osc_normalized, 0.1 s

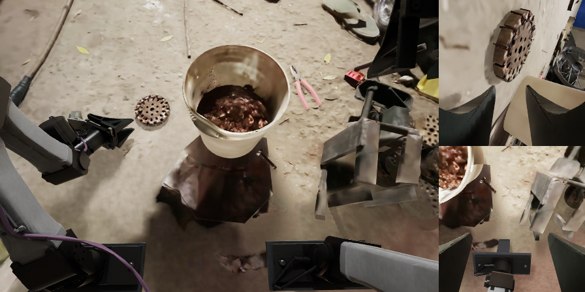R 280 -287 445, 46 2 -89, 1 -100 -2, 87. L 383 258 52, 80 -38 -47, 43 -19 88, 35. Camera 72 -21 696, 35 -2 -94, -1 -100 1

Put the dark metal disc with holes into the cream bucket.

[0.000, 0.000, 0.000, 0.000, 0.000, 0.000, -1.00, 0.029, -0.016, -0.042, 0.008, -0.012, 0.000, 0.22]
